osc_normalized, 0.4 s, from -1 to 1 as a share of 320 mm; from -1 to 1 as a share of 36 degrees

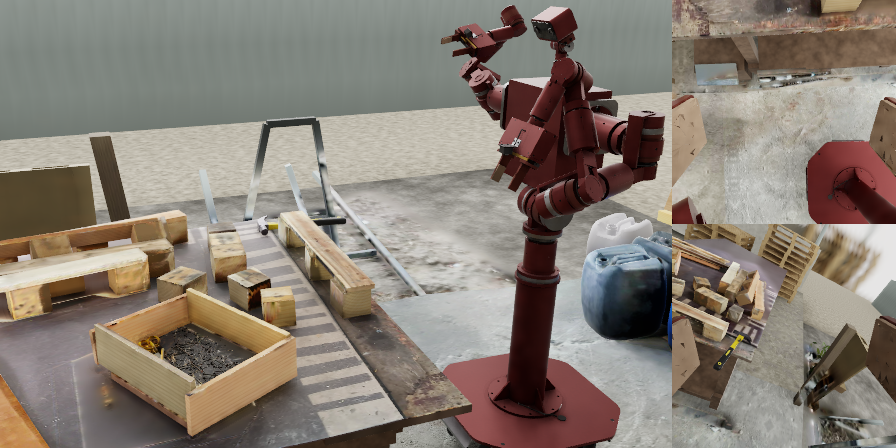R 117 -483 565, 98 5 -17, 12 -90 43, 74. L 405 409 355, 46 0 -89, -2 -100 -1, 74. Base. Camera 1276 1811 830, -29 -89 -34, -95 31 0

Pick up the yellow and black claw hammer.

[0.000, 0.000, 0.000, 0.000, 0.000, 0.000, -0.99, 0.000, 0.000, 0.000, 0.000, 0.000, 0.000, -1.00, 0.061, -0.008, -0.001]
